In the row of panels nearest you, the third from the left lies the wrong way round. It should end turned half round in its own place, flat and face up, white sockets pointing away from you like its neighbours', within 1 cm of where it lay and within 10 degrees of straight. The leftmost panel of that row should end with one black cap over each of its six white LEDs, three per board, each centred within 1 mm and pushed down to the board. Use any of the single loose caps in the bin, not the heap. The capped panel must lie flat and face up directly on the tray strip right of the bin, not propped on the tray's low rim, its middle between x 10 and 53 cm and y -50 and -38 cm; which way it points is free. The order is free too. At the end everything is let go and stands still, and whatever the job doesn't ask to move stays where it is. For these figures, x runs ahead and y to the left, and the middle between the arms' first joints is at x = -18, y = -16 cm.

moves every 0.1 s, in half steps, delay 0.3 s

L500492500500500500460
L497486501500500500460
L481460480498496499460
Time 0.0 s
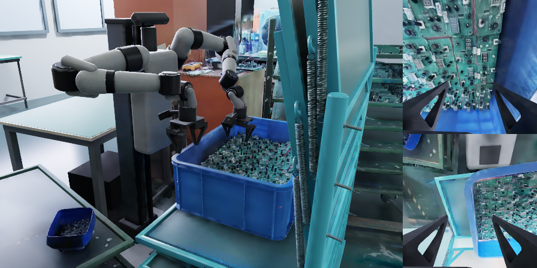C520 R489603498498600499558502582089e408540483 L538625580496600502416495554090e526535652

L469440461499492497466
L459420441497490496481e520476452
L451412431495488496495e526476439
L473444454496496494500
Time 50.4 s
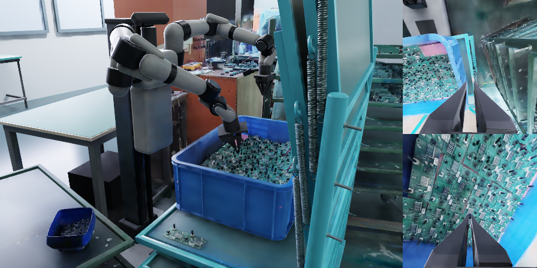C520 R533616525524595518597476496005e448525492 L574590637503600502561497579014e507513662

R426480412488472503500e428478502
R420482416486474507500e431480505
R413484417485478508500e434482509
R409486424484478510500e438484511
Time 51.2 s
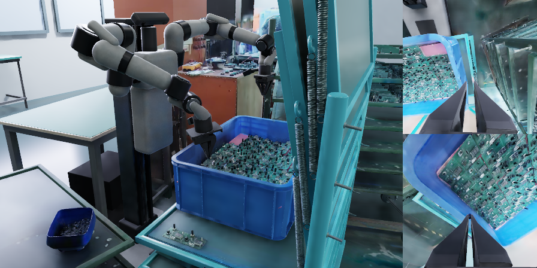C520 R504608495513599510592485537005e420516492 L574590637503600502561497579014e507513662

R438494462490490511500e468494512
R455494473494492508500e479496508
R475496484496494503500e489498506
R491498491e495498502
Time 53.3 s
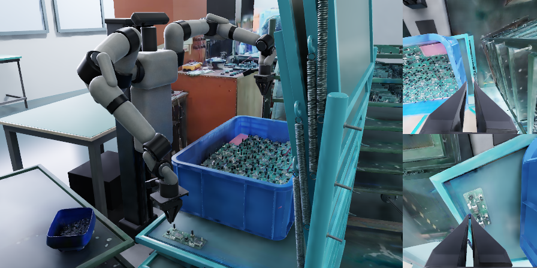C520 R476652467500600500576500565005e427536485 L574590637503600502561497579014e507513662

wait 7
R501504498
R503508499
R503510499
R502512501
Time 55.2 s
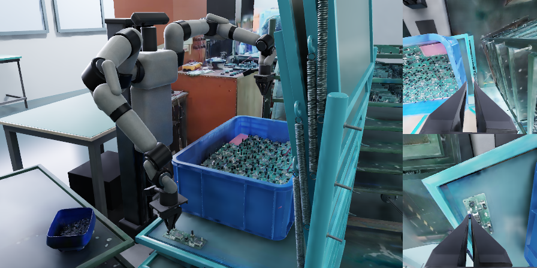C520 R476658468500600501574499567005e430540485 L574590637503600502561497579014e507513662

R504500500
hold
hold
hold
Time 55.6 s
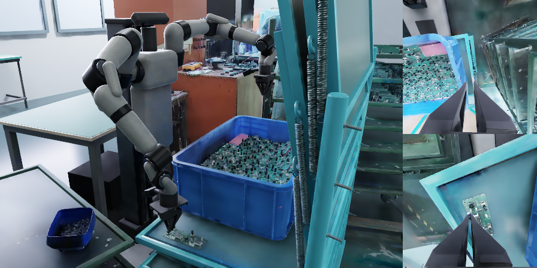C520 R476659468500600501574499567005e430541485 L574590637503600502561497579014e507513662

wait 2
R500504500
R499508502
R499510502
R498510504
R499508502
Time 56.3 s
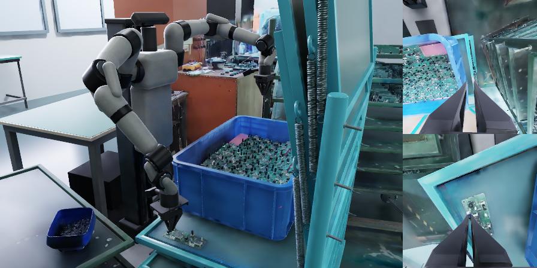C520 R477659468500600501575499567005e430541485 L574590637503600502561497579014e507513662

R500504500
R501504498
R504502497
R503504499
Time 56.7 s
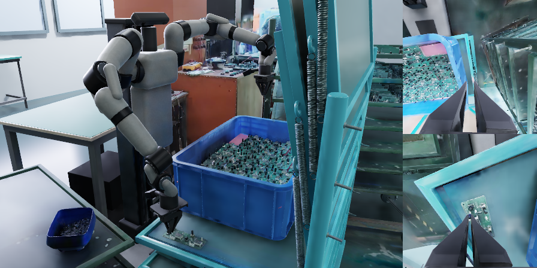C520 R476661468500600501575499567005e430542485 L574590637503600502561497579014e507513662

hold
R500502500
R500504500
R500504500
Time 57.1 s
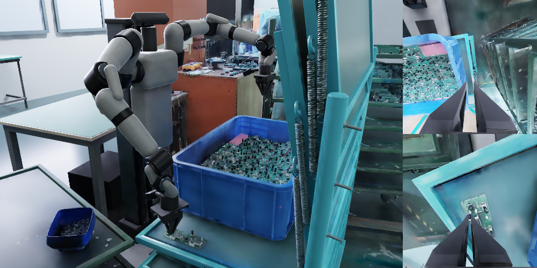C520 R477662467500600501575499566005e431543485 L574590637503600502561497579014e507513662

R500500500
hold
hold
hold
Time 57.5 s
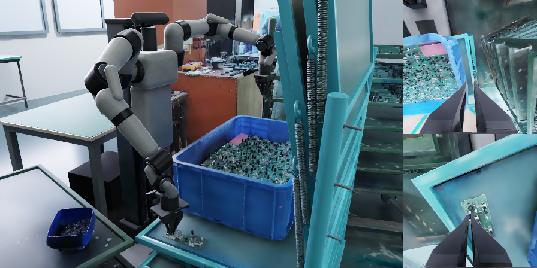C520 R477662467501600501575499566005e431543484 L574590637503600502561497579014e507513662

R500496500
R500492500
R499490502
R497494501
R495494502
R495496502
R496498498
R497500496
R497502496
R496502500
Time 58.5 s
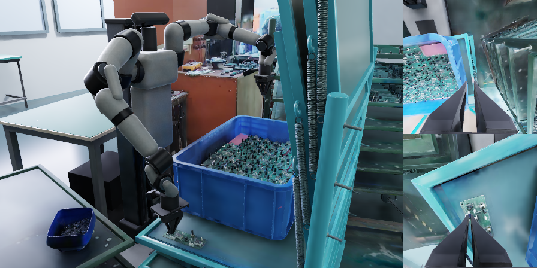C520 R477661468501600502575498567005e431543484 L574590637503600502561497579014e507513662

R498502499
R499502497
R496504498
R496504500
R496506498
R496506500
R496508498
R496508498
R500500500
hold
R499498502
hold
R498496499
R496494498
R494494499
R496494500
R496494498
R496496498
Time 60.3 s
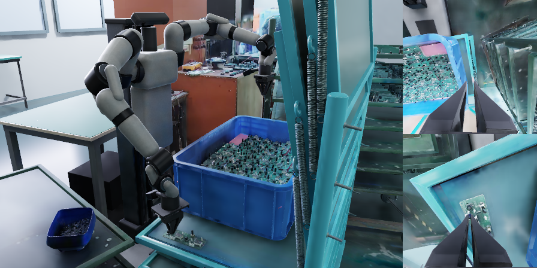C520 R478662468501600501574499567005e431543485 L574590637503600502561497579014e507513662

R495496497
R496496498
R496498500
hold
hold
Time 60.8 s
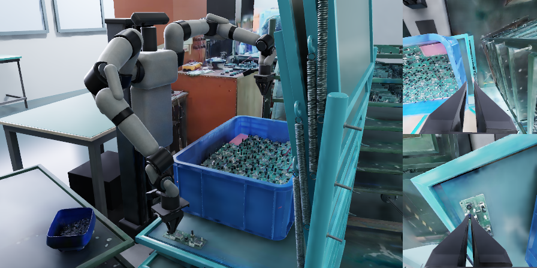C520 R478661468501600501574499567005e431543485 L574590637503600502561497579014e507513662

hold
hold
R498494499
R496490500
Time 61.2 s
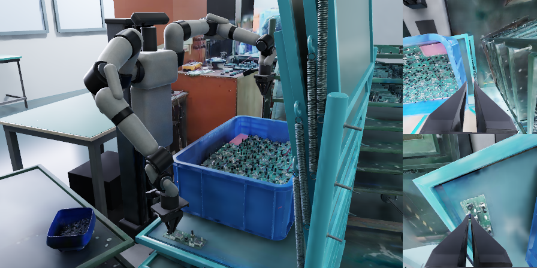C520 R477661468500600501574499567005e431542485 L574590637503600502561497579014e507513662

R494484499
R492480498
R496490500
R498500499
R498508504
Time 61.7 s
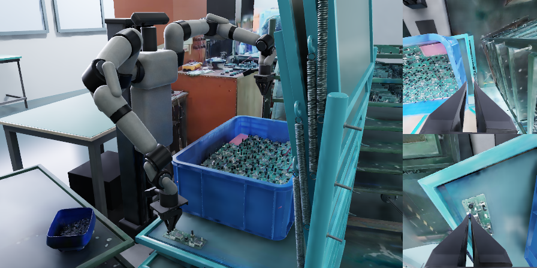C520 R477659468501600501575499567005e430541485 L574590637503600502561497579014e507513662

R498510504
R500512504
R499510506
R500508504
R499504502
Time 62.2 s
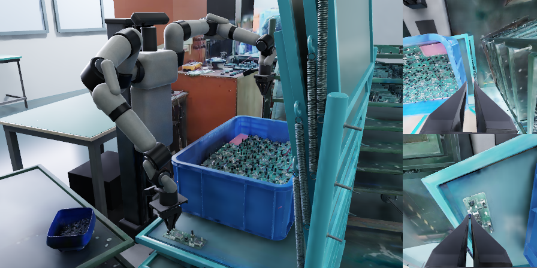C520 R477658467501600500575499566005e429540485 L574590637503600502561497579014e507513662

R499504502
R499504502
R499504502
R500504500
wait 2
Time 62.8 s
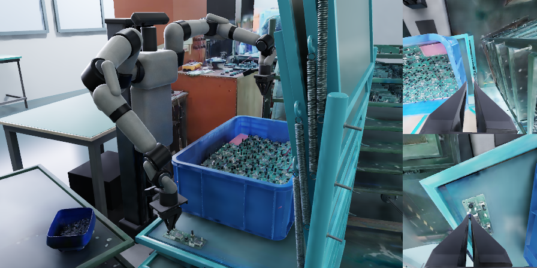C520 R476659468501600501575499567005e429540485 L574590637503600502561497579014e507513662

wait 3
R502504501
R504506502
R505508503
R504506500
R504502497
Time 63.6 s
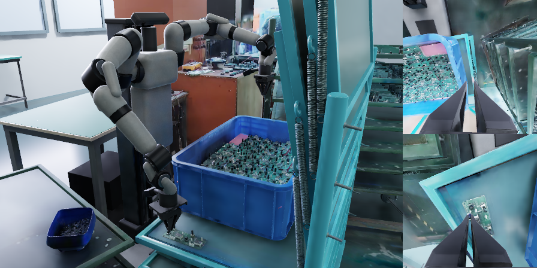C520 R476660468500600501575499567005e430541485 L574590637503600502561497579014e507513662

R504502497
R506502496
R505504498
R504502497
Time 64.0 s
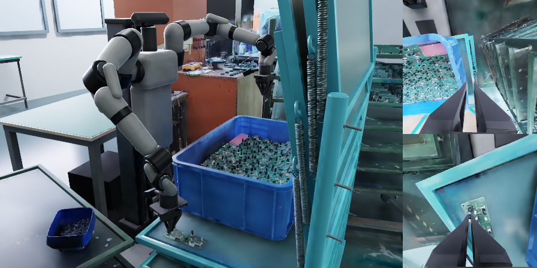C520 R476661469500600501574499567005e430542485 L574590637503600502561497579014e507513662

R504502497
R504502495
R504502497
R502504501
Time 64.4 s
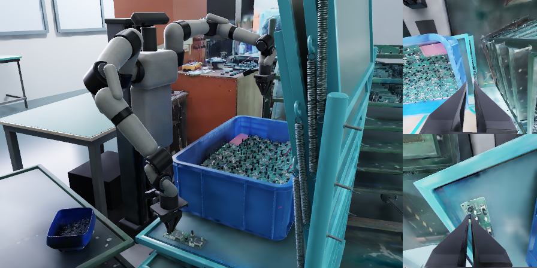C520 R476661468500600501574499567005e431543485 L574590637503600502561497579014e507513662

R502506501
R502506501
hold
hold
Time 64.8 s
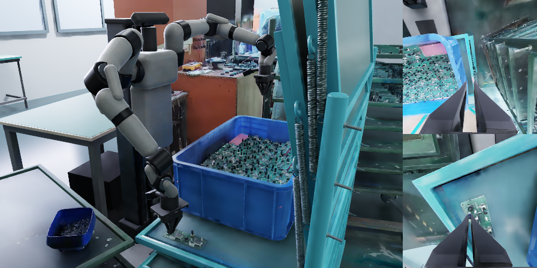C520 R477662468500600501575499567005e431543485 L574590637503600502561497579014e507513662

hold
hold
hold
hold
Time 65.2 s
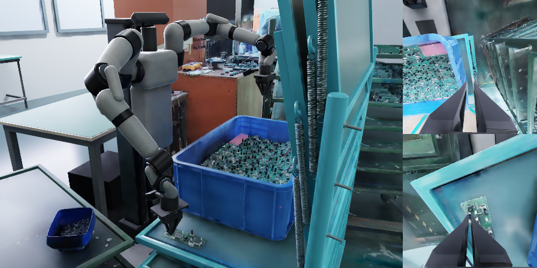C520 R477663468500600501574499567005e431543485 L574590637503600502561497579014e507513662

R501500498501500498514
R500500500501500498506
hold
hold
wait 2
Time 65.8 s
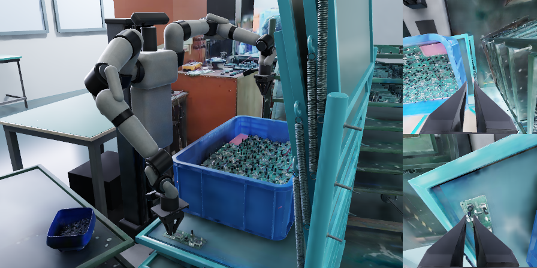C520 R477662468501600501575498567012e431544484 L574590637503600502561497579014e507513662

hold
R497500501500500500495
R498500499500500500495
R497500496499500502495
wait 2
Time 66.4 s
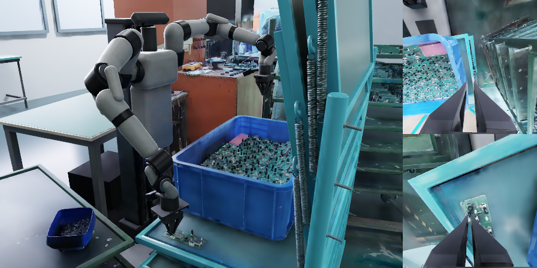C520 R477662468501600501575498567004e431544484 L574590637503600502561497579014e507513662

hold
R502502501500500500505
R502506501
R499508502
R499510502
R499512502
R499512502
R499516502
R500500500
hold
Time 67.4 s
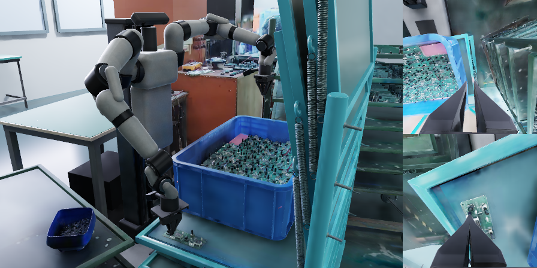C520 R477663468501600501575498566000e431544484 L574590637503600502561497579014e507513662

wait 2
R501460498500500500514
R501420498500500500510
R502394490498502499507
R502392486
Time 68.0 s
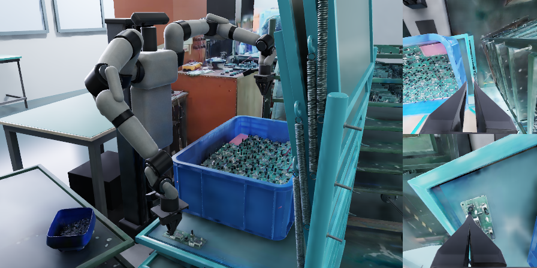C520 R477662468501600502575498567002e431542485 L574590637503600502561497579014e507513662

R498388495
R498380499
R515376509498510499500
R527382523496518498500
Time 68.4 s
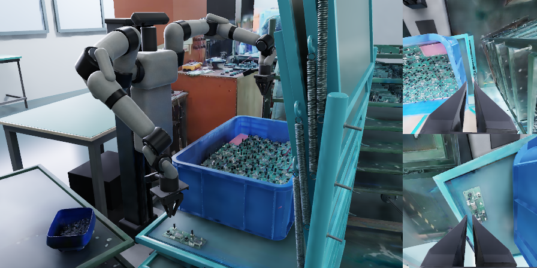C520 R477643468501600502575498566010e424531486 L574590637503600502561497579014e507513662

R540394543498524499500
R547402551498532499500
R551402552496534498500
R548404553496532498500
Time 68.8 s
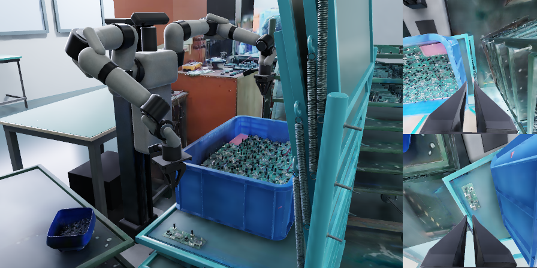C520 R481620473501600502580498559010e417519491 L574590637503600502561497579014e507513662

R528442529498518499500
R508478506
R497498496
R498500495
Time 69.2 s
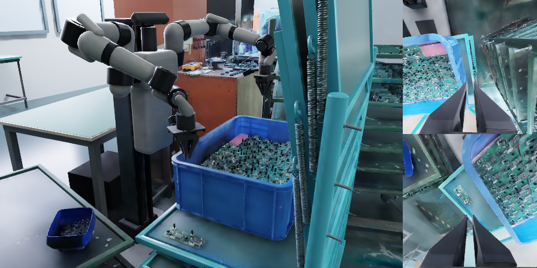C520 R491602484502600501591498541010e413512496 L574590637503600502561497579014e507513662

R498500495
R497500496
hold
hold
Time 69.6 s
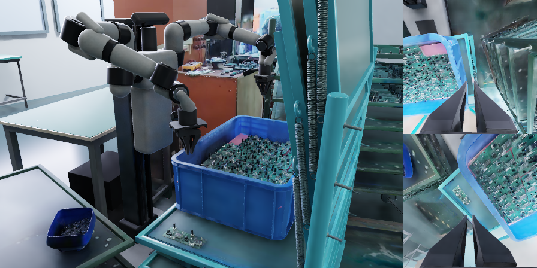C520 R492601485502600501592498540010e413511496 L574590637503600502561497579014e507513662

R503502499e504500500
R518506500497504501500e516502494
R540514503498508499500e536506488
R566522515499508497500e556512484
R585528522497510496500e571518480
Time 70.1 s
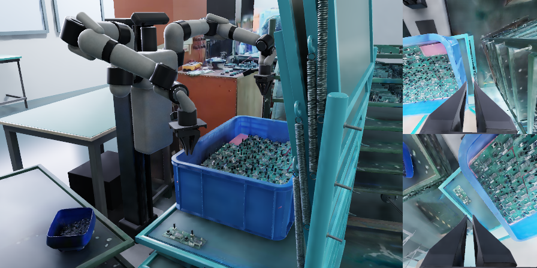C520 R492601484502600500592499539010e414511496 L574590637503600502561497579014e507513662

R600532531498512495500e585522483
R610538543500514496500e597528486
R617544557500516496500e607536493
R622548575501516494500e612542502
